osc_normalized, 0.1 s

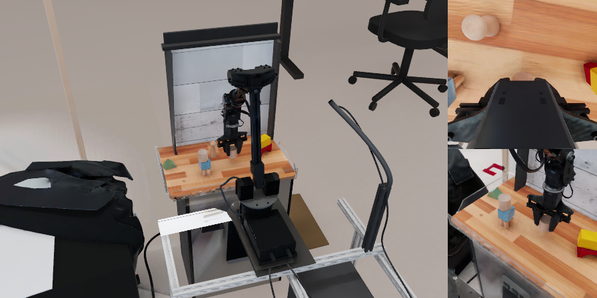R 283 -24 53, 0 0 -100, 14 -99 0, 28. Camera -748 310 839, 78 -23 -59, -28 -96 0

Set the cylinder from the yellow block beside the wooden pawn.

[0.001, 0.000, -0.024, 0.000, 0.000, 0.000, 0.34]
